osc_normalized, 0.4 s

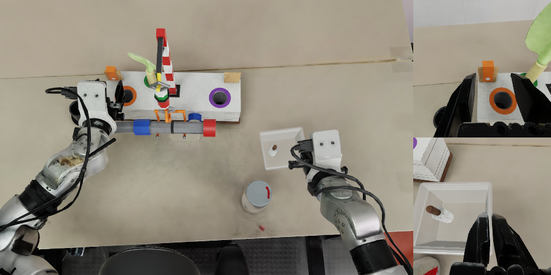R 312 -251 91, 74 14 -66, 14 -99 -7, 5. L 425 148 145, 93 -4 -35, -4 -100 0, 42. Camera 79 -54 924, 29 0 -96, 1 -100 0

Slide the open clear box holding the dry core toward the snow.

[-0.002, -0.001, 0.002, 0.000, 0.000, 0.000, 1.00, 0.000, 0.000, 0.000, 0.000, 0.000, 0.000, 0.02]
